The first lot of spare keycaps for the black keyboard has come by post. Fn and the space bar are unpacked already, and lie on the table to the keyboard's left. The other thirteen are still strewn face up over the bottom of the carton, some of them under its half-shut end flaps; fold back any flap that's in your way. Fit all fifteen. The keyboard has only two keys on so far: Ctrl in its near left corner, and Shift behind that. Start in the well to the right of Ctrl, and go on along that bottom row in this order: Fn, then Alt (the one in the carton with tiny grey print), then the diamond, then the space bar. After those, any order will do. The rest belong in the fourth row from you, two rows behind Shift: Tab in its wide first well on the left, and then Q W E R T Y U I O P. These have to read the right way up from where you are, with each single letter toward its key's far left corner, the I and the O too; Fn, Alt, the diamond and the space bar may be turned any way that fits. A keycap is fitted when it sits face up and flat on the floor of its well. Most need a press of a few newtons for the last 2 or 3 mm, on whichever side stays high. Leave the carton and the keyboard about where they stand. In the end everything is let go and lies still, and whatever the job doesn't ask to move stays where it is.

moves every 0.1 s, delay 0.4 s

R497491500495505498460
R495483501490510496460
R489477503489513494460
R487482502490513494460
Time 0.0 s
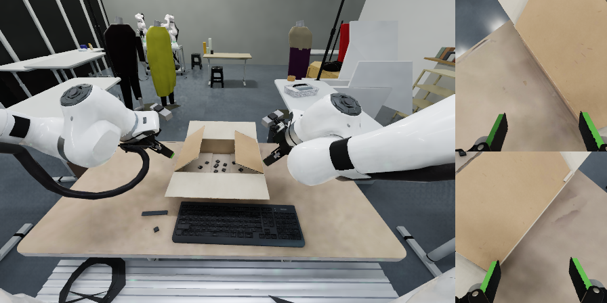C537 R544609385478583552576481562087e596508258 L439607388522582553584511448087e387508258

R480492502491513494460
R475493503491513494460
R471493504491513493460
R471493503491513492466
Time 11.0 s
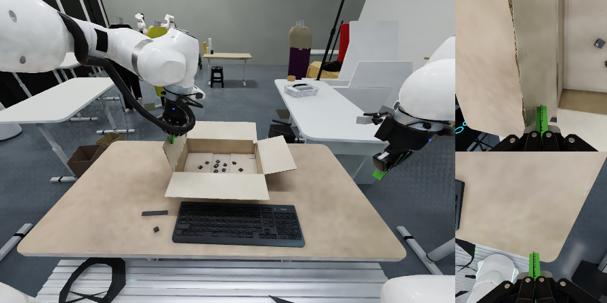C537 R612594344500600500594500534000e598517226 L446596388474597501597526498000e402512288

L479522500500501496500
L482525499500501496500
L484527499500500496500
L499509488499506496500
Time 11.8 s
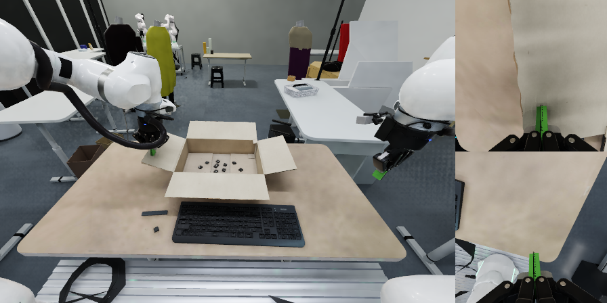C537 R612594344500600500594500534000e598517226 L426611388485599500599515496000e397510281

L524499475499512497500
L525496472499512498500
L522499474498512497500
L522501475498512497500
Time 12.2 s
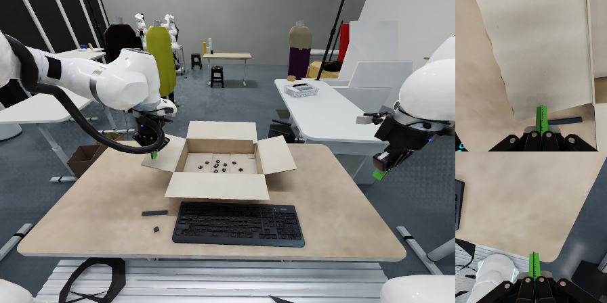C537 R612594344500600500594500534000e598517226 L432608379489599500598511481000e396508273

L522501474499512497500
L523501473500512497500
L523502475500512497500
L521509477499511497500
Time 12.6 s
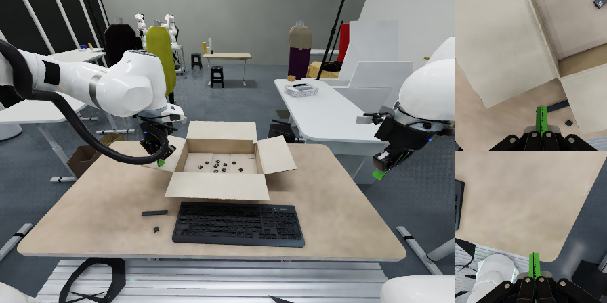C537 R612594344500600500594500534000e598517226 L442607368493600500593507463000e395508266

L520516478499511497500
L521521478500511497500
L514512485500506498500
L507516492500503499500
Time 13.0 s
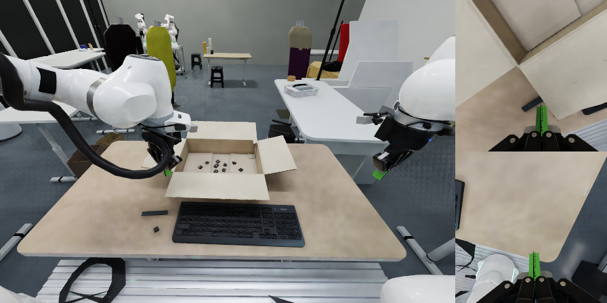C537 R612594344500600500594500534000e598517226 L451608357496600501585503447000e394508259

L505522498500503499500
L507528496500504499500
L506516497
L503509502
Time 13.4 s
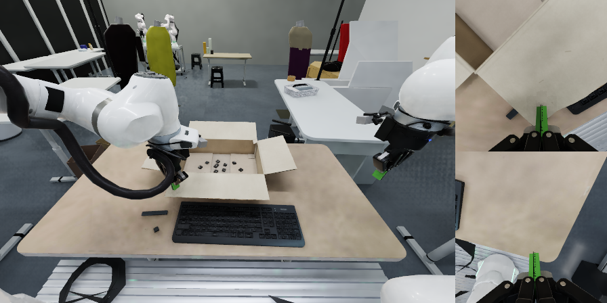C537 R612594344500600500594500534000e598517226 L457614349499600500578501437000e393508258

L502510504
L502513505
L501510504
L501507503
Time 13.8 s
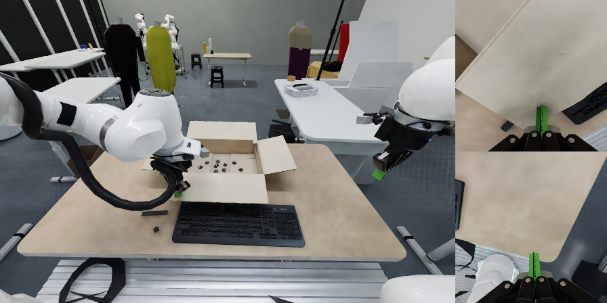C537 R612594344500600500594500534000e598517226 L459623348500600501575501434000e395508261

L501507503
L501508503
L501507503
L501506502
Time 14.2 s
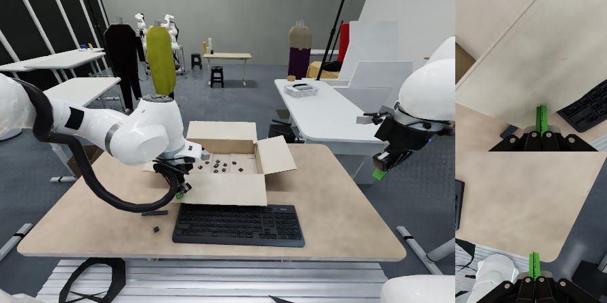C537 R612594344500600500594500534000e598517226 L459627350500600500575500434000e396508264

L501503502
hold
hold
hold
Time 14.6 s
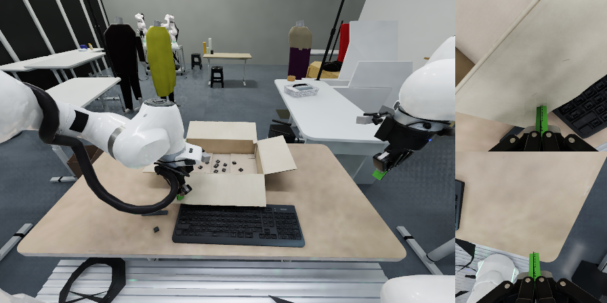C537 R612594344500600500594500534000e598517226 L459630351500600500575500434000e397508266

hold
hold
hold
hold
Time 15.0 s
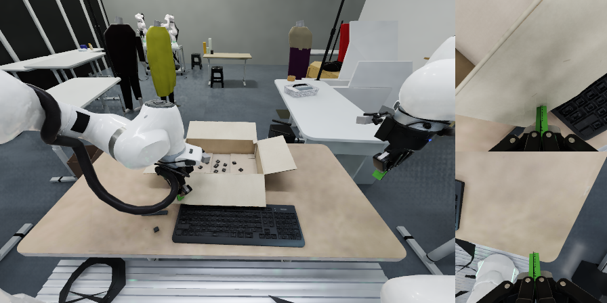C537 R612594344500600500594500534000e598517226 L459630351500600501575500434000e397508267

hold
hold
hold
hold
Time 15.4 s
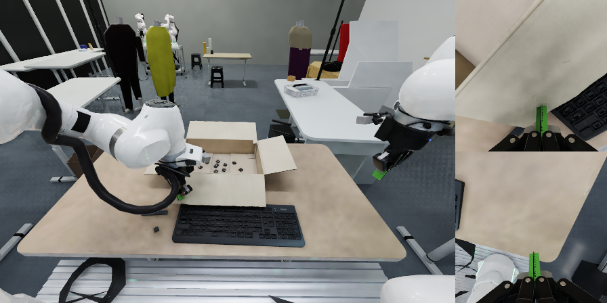C537 R612594344500600500594500534000e598517226 L459630351500600500575500434000e397508267

hold
hold
hold
hold
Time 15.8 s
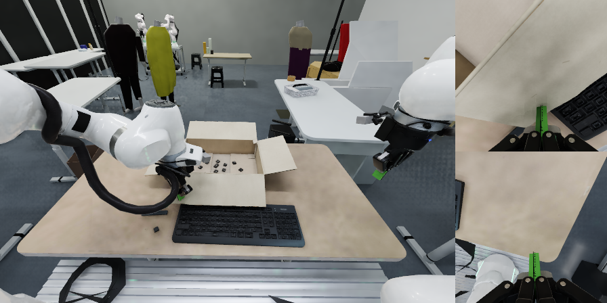C537 R612594344500600500594500534000e598517226 L459630351500600500575500434000e397508267

hold
hold
hold
hold
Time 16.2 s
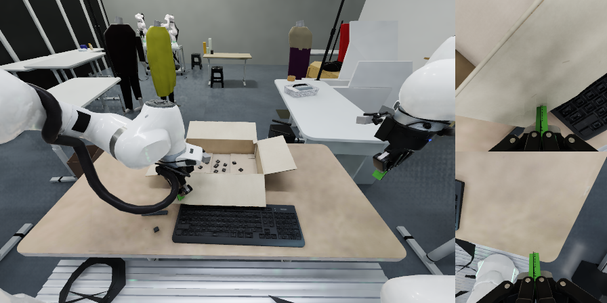C537 R612594344500600500594500534000e598517226 L459630351500600500575500434000e397508267

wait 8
L495494487500507500525
L490488474500514500525
L492489477500509500522
L492495486500510499512
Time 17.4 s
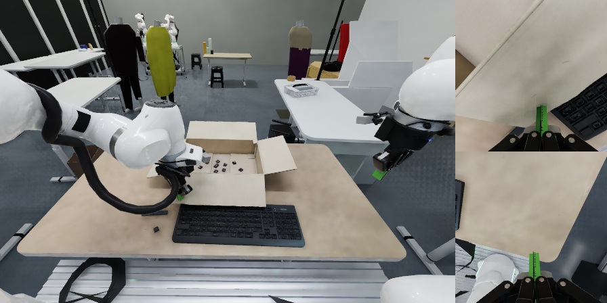C537 R612594344500600500594500534000e598517226 L459630351500600500575500434000e397508266

L491502492499515499500
L487501488499516499500
L487498486500516499500
L488499486500517499500
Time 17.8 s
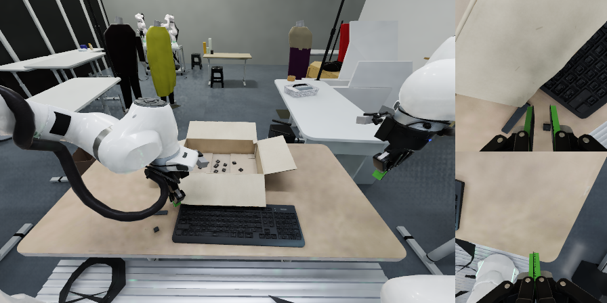C537 R612594344500600500594500534000e598517226 L456627344499600501564501424024e393509257

L487500487500517499500
L487502487500516499500
L487504487500516500500
L488509486500517500500
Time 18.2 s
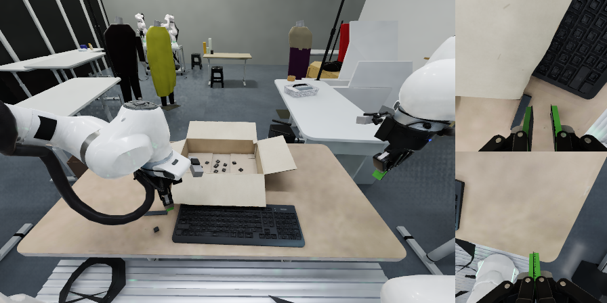C537 R612594344500600500594500534000e598517226 L451627340499600500544500410025e389509253

L489511486500515499500
L493508490500509498500
L495508493500506499500
L498508495500506499500
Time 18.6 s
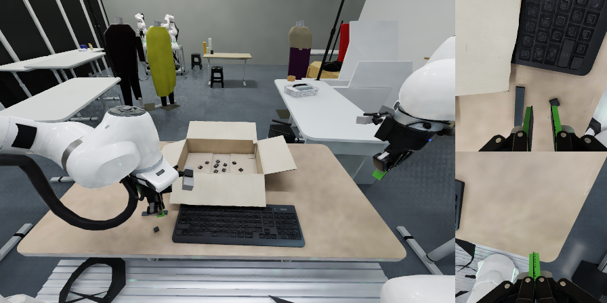C537 R612594344500600500594500534000e598517226 L446628335499600500520500402025e384510248

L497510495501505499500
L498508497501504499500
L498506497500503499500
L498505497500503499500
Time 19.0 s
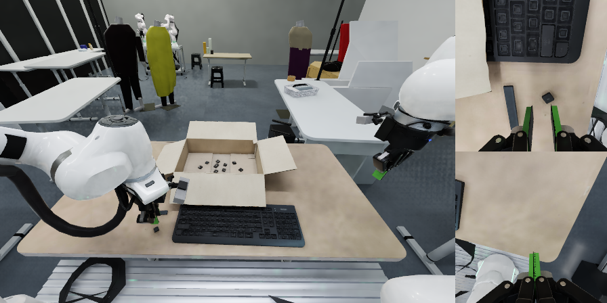C537 R612594344500600500594500534000e598517226 L442632331499600500506500400025e381511246

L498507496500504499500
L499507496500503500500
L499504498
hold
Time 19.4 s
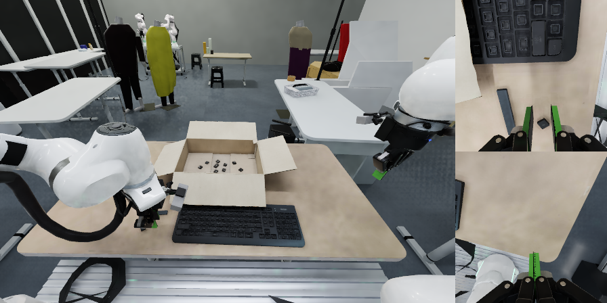C537 R612594344500600500594500534000e598517226 L441635330500600500500500400025e381511246

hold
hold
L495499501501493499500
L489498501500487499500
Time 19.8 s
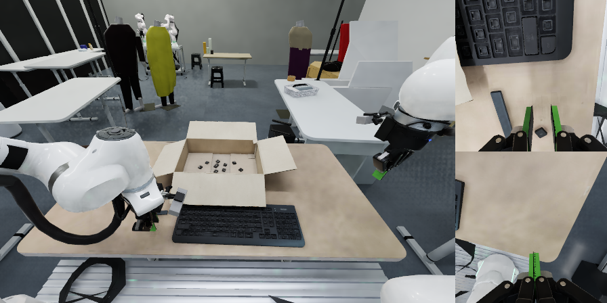C537 R612594344500600500594500534000e598517226 L440637328499600500497500400025e381511246

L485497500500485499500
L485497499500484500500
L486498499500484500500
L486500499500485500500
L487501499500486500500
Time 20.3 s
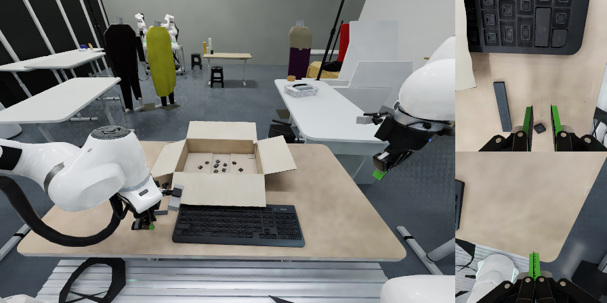C537 R612594344500600500594500534000e598517226 L438636329500600500510500401025e380512245

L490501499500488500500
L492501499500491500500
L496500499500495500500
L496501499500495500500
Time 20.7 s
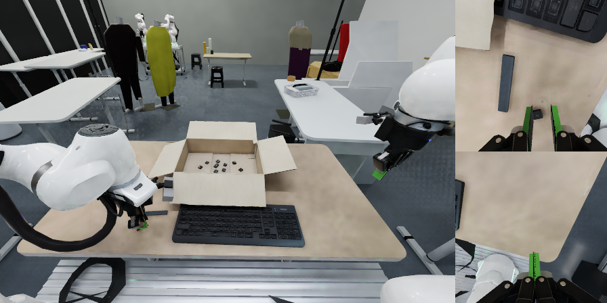C537 R612594344500600500594500534000e598517226 L432636330500600500534500406025e380513240

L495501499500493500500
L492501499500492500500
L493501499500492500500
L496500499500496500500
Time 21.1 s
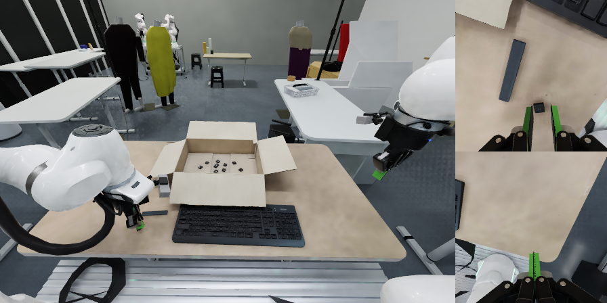C537 R612594344500600500594500534000e598517226 L429636330500600500545500411025e381514238

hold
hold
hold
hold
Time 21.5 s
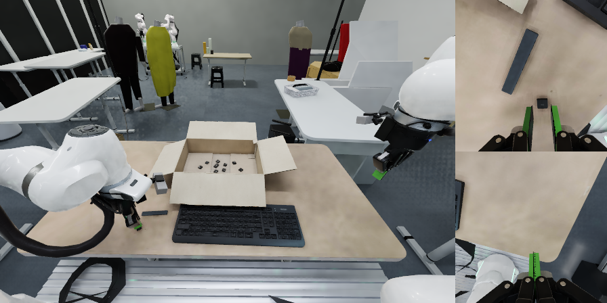C537 R612594344500600500594500534000e598517226 L426637330499600500554500416025e381514237

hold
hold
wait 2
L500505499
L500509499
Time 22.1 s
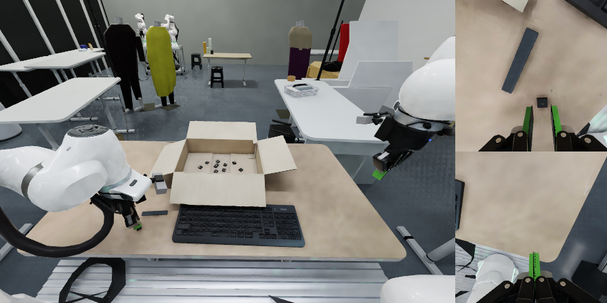C537 R612594344500600500594500534000e598517226 L426637330500600500554500416025e381514237

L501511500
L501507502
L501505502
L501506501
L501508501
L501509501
